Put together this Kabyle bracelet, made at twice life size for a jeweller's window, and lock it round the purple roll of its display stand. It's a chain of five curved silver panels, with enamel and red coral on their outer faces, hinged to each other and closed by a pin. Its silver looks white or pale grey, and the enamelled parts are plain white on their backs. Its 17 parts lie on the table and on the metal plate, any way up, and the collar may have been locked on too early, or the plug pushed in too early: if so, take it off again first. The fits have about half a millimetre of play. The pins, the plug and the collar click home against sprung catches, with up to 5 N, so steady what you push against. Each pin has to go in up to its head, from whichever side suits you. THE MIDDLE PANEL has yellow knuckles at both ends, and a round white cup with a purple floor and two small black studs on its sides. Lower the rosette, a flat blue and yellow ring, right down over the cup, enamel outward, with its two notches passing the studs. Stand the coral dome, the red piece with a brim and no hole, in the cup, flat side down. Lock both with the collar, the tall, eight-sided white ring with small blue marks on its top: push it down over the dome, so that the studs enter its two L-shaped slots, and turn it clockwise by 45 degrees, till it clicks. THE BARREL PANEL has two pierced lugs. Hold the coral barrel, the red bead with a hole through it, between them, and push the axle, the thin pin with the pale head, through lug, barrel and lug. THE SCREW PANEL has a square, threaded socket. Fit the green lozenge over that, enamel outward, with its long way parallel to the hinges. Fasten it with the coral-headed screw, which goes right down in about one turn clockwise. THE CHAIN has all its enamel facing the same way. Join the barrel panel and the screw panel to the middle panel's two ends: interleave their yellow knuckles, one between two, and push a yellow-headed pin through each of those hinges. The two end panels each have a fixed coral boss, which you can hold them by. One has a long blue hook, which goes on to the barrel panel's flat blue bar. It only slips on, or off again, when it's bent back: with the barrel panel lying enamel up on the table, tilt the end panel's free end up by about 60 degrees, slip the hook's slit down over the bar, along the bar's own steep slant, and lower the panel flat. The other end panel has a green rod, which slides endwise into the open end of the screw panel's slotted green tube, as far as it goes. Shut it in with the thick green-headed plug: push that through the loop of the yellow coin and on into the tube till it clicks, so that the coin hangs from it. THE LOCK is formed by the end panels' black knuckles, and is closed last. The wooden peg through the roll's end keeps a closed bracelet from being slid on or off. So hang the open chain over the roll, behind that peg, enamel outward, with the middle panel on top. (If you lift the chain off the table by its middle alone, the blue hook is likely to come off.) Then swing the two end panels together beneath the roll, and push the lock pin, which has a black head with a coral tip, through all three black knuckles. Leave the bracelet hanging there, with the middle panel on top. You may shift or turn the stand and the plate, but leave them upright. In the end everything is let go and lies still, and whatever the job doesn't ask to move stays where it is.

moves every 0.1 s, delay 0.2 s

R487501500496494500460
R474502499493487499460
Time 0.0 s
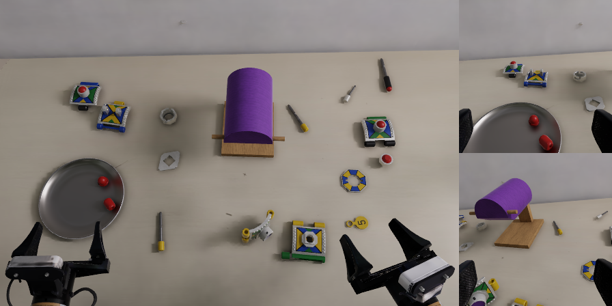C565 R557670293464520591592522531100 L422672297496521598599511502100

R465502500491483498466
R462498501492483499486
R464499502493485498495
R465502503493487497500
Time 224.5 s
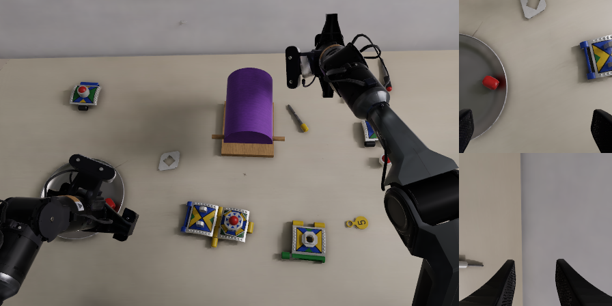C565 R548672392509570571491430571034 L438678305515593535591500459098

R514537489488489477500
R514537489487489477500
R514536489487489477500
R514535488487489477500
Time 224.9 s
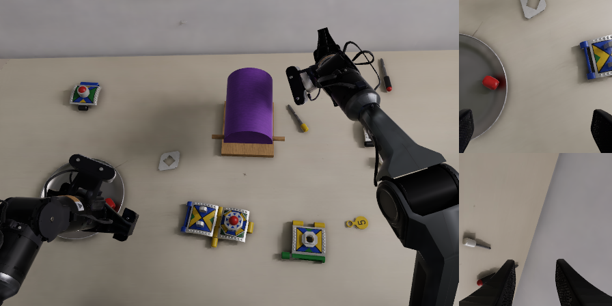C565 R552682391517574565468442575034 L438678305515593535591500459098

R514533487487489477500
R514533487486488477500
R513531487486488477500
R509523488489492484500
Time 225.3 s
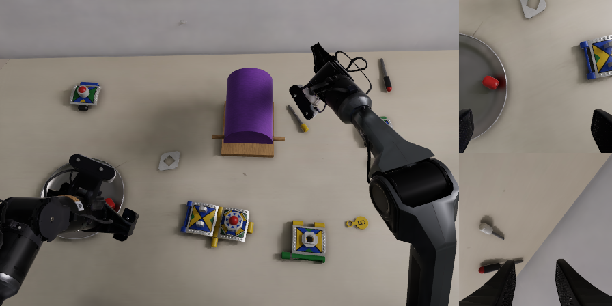C565 R557692389527576559447460575034 L438678305515593535591500459098

R508520488490493485500
R508519488490493486500
R508519488490493485500
R507516488492495489500
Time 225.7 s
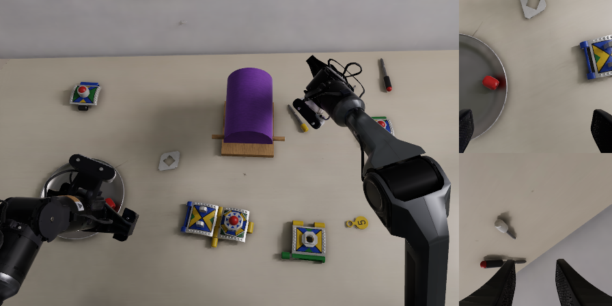C565 R559697388532576556435475572034 L438678305515593535591500459098

R506514488492496490500
R505513489493496491500
R505513489492496490500
R505513489492496490500
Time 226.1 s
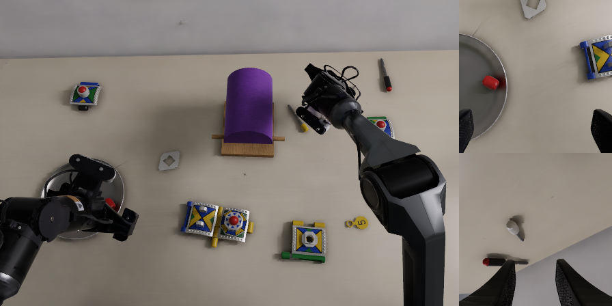C565 R561700387536576554429484569034 L438678305515593535591500459098

R505513489492496490500
R505511490493496491500
R504508491495497493500
R502506491495499495500
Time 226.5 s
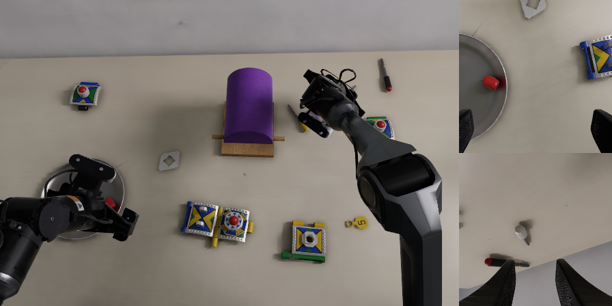C565 R562703387539576552426493566034 L438678305515593535591500459098

R501505491496500496500
R501505491496500497500
R500504492497500497500
R500504492497500497500
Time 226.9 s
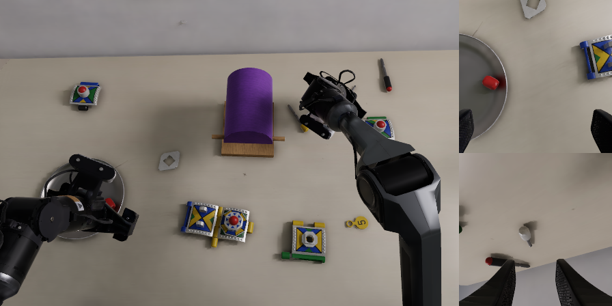C565 R563704386540576552425495566034 L438678305515593535591500459098

R501504493497500498500
R501503495
R501501497
hold
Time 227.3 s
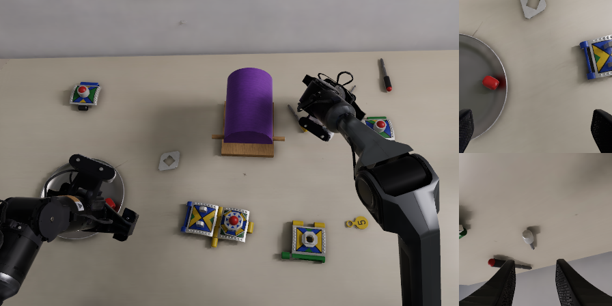C565 R563705385541576550424498565034 L438678305515593535591500459098

hold
hold
hold
R507510507500496500500
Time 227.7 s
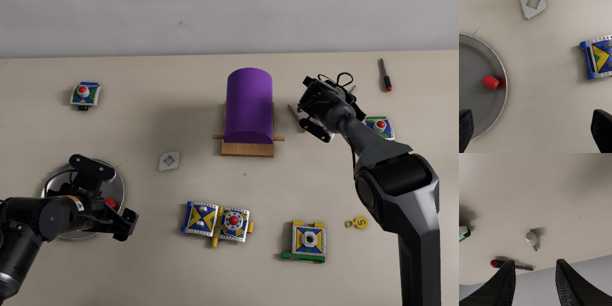C565 R563705384542576549424499565034 L438678305515593535591500459098

R513521513500493500500
R516528517500491500500
R519530519500491501500
R515523515500494501500
R511516513500497501500
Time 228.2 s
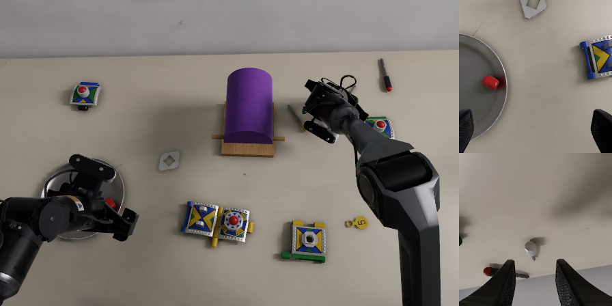C565 R567712387538577551420500560034 L438678305515593535591500459098

R505508509
R502501508
R502498507
R502497507
